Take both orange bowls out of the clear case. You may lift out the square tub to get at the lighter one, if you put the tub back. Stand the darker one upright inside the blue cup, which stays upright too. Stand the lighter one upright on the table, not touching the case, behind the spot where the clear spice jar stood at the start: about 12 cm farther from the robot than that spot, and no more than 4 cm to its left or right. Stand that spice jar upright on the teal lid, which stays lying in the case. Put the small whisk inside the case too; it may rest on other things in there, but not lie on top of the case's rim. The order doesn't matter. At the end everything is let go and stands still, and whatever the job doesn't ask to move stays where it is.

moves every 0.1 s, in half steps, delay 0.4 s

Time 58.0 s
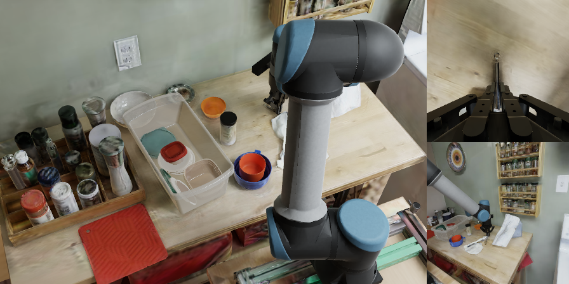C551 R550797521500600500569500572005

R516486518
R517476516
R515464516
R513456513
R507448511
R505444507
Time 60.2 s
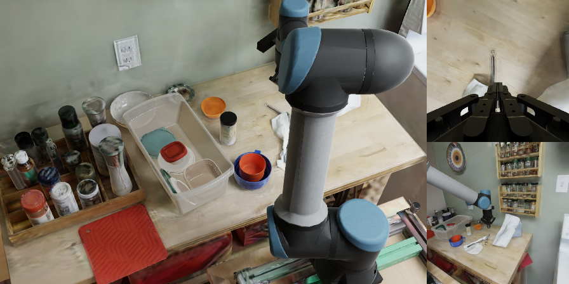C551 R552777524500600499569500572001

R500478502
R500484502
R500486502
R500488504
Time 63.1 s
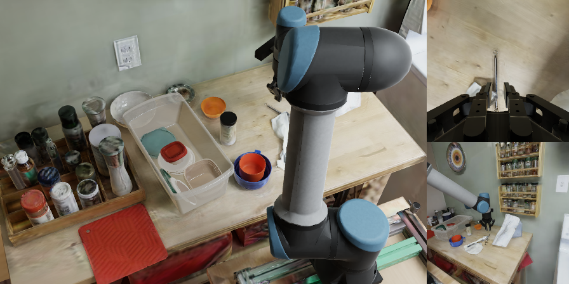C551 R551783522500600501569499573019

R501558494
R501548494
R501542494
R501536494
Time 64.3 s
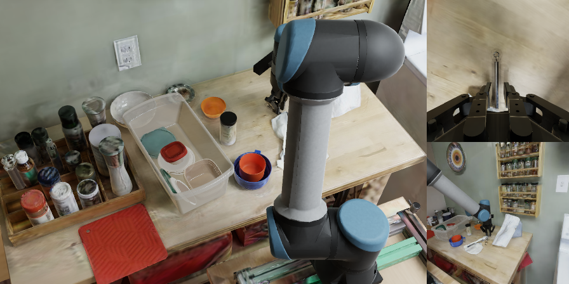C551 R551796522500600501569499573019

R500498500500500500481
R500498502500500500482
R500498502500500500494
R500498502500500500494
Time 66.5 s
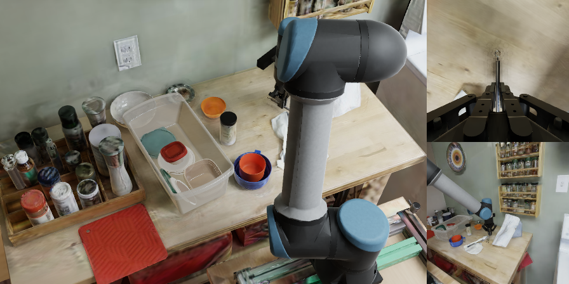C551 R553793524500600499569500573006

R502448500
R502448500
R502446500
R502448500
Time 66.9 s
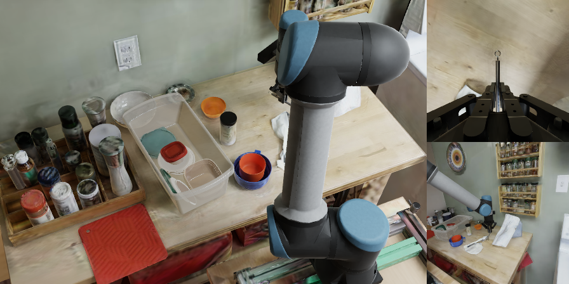C551 R554787524500600499569500573006

R502448502
R502448502
R502448502
R502448500
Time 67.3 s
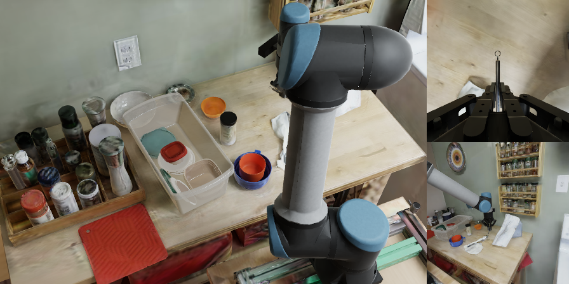C551 R554781524500600499569500573006

R502446500
R502448500
R502460500
R502472500
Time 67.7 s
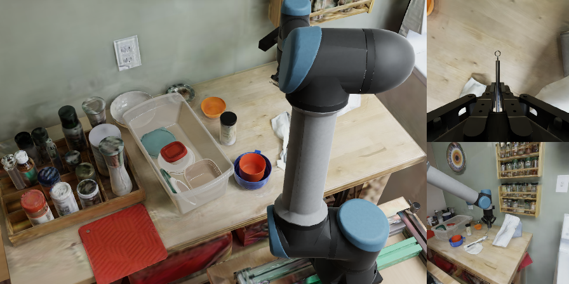C551 R554775524500600499569500573006

R502484500
R502490500
R502494500
hold
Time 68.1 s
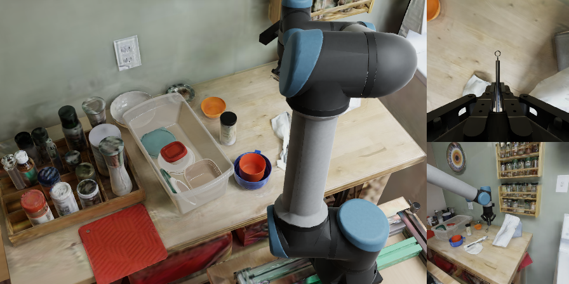C551 R554770524500600499569500573006

hold
hold
hold
hold
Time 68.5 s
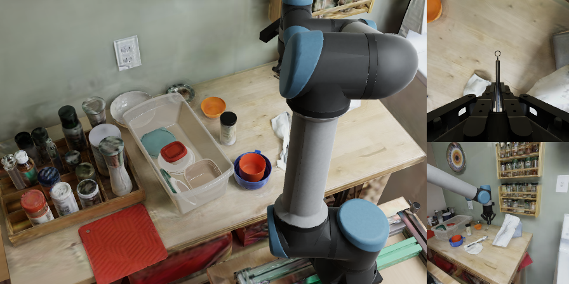C551 R554768524500600500569500573006

R492504499
R470502497500502496494
R439502492499504492494
R397502486499508486494
R356500475500510482494
R319498464502514476494
R290496449505516472494
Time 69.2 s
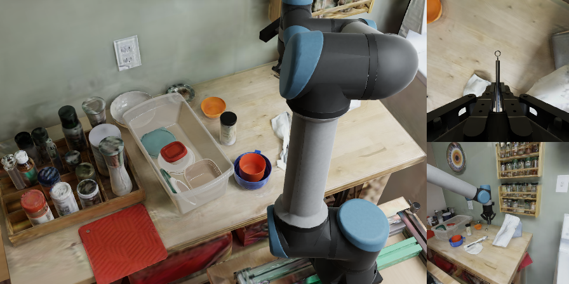C551 R553768524501600500569499572006

R268494432511516469494
R253492417515518469494
R306494430515512475494
R305492418518512478494
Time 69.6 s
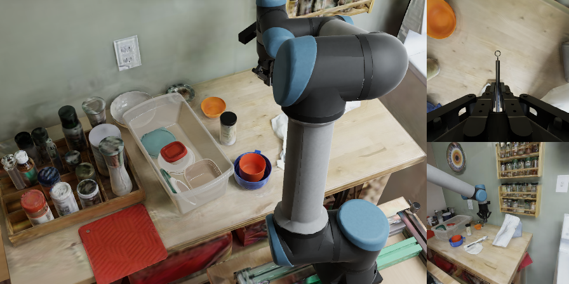C551 R538767522508600500572494569006

R306492406522512480494
R300490391526512481494
R303488384530512483494
R319488383530510485494
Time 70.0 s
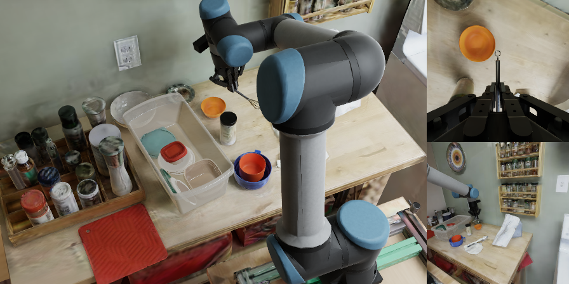C551 R514766515519598504575483564006

R350490394527508489494
R388494418521506492494
R427498444513502495494
R457500466506502497494
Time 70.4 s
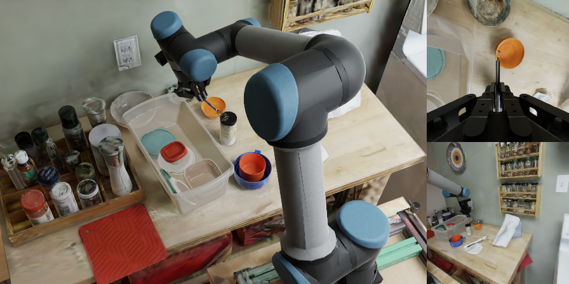C551 R489764503528595513576470557006

R476502479
R487504489
R493504493
R494504495
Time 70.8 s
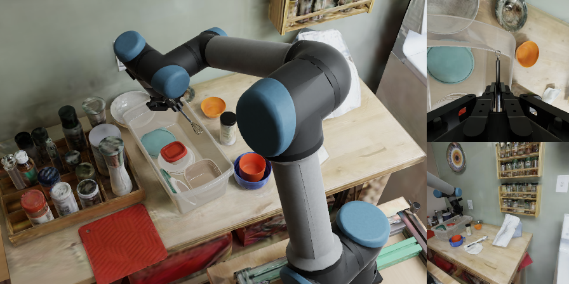C551 R475763493532592521576462552006

R496504496
R498504498
hold
hold
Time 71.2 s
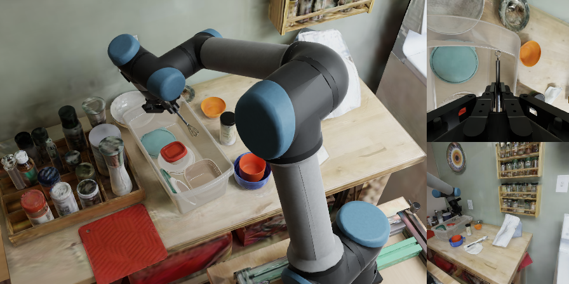C551 R472763491533592522576461551006

hold
hold
hold
R504510502
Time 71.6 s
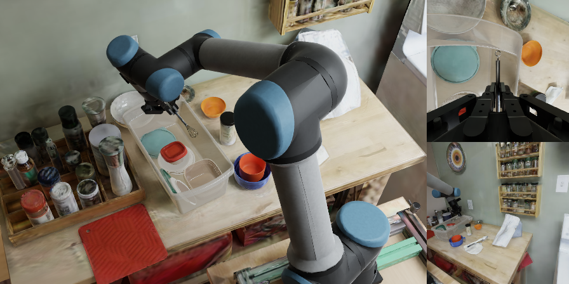C551 R472763491533592522576460551006

R508522505
R510534505
R513542507
R512536505
R512538505
R514540505
R513544507
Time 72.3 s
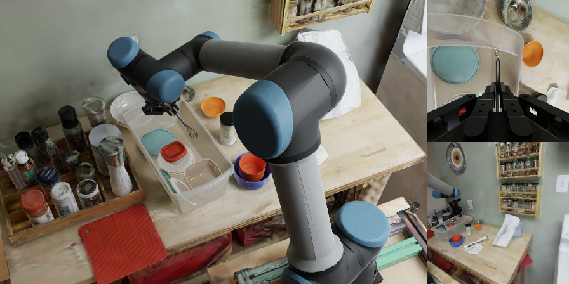C551 R472765491533592522576461551006

R515548508
R513540507
R512540505
R510542503
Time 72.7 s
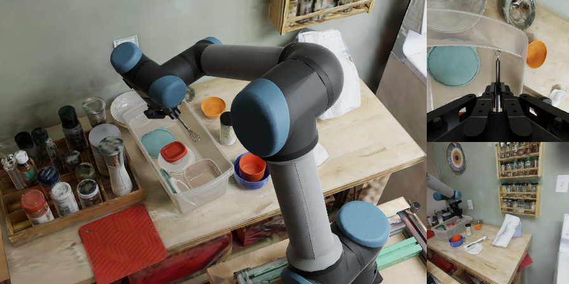C551 R473770492533592522576461551006

R508546503
R506550501
R506552501
R506546501
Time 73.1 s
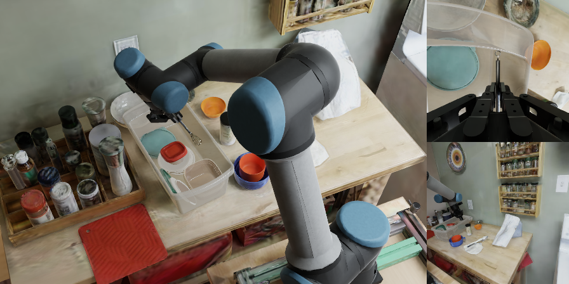C551 R474774493533592522576461551006

R506546501
R506546501
R506548501
R506550501
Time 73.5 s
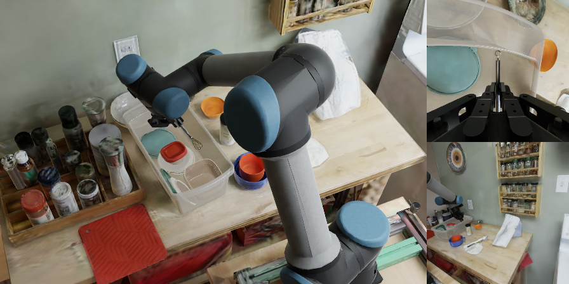C551 R474780493533592522576461551006

R506552503
R506546503
R506540501
R506534501
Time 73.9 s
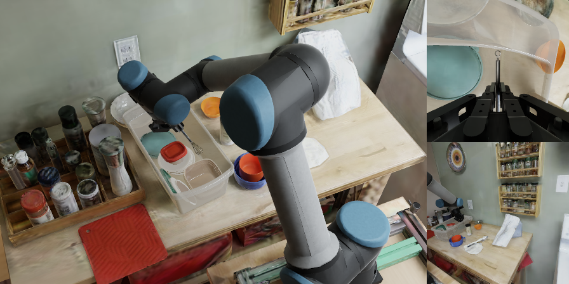C551 R474784493533592522576461551006

R506526501
R506520501
R506514501
R504508500
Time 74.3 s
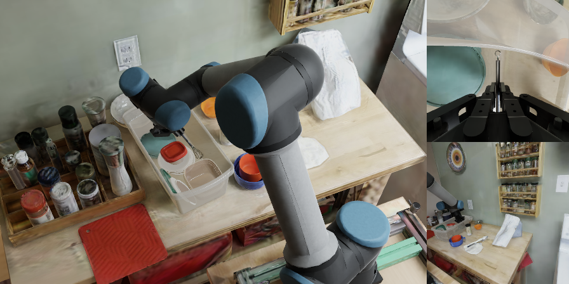C551 R475790493533592522576461551006

R504506500500500500514
R504504500500500500510
R504504500500500500510
R504502500500500500510
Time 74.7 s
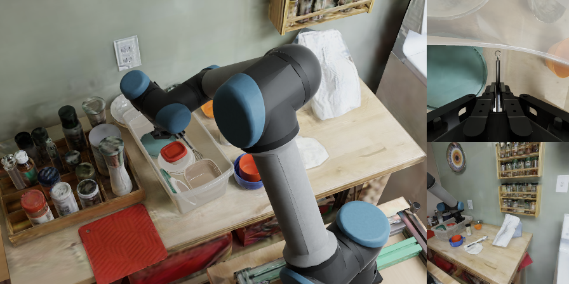C551 R475792493533592522576461551006

hold
hold
hold
hold
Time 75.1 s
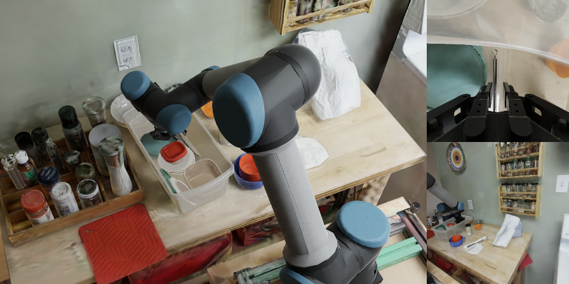C551 R475793493533592522576461551016

hold
hold
hold
R496486498
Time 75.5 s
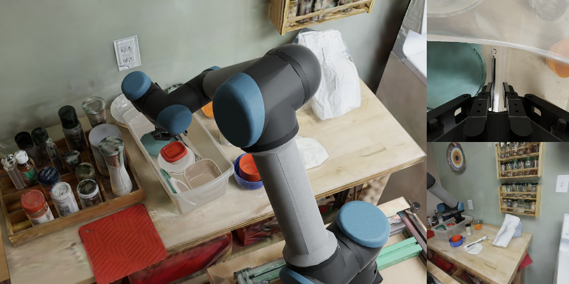C551 R475793493533592522576461552016

R492476495
R488464495
R486456495
R485450492
R483448492
R483450492
R483450492
R483450492
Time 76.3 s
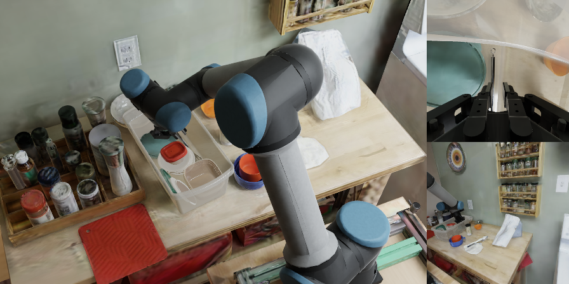C551 R475790493533592522576460552016

R483448492
R483446492
R481446492
R481446492
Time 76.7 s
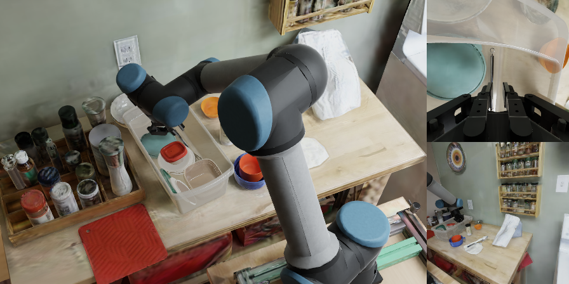C551 R474786492533592522576460552016

R483450492
R484450494500500502540
R488448495500500502540
R492446497500500502540
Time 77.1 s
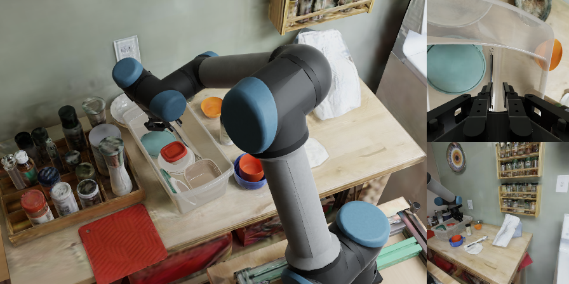C551 R472780491533592522576460552016

R494444497502500502540
R494444497502500502537
R494444499502500500522
R494444499502500500512
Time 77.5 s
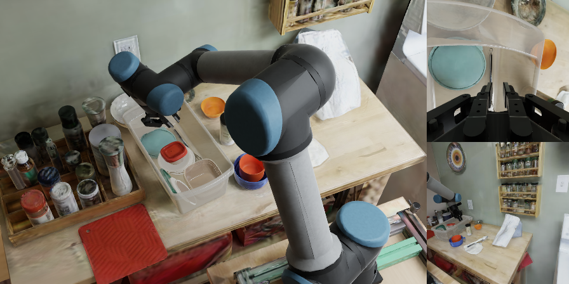C551 R471774490533592521576461552024

R494444499500500500511
R496456500
R496468500
R496478500
